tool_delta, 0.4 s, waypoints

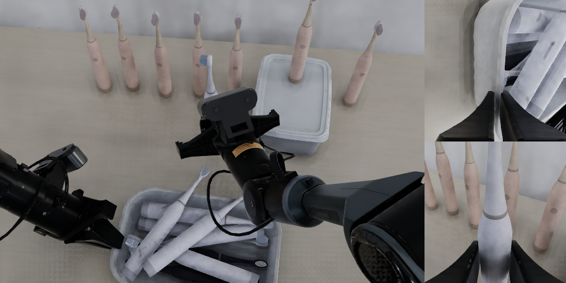R 0 612 460, -35 33 87, 93 0 37, 24. L -149 655 257, 63 77 -11, 76 -64 -12, 6. Camera 727, 0 84 55, 100 0 0

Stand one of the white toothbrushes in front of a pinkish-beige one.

R512500501500504500486 L500500500500500500495
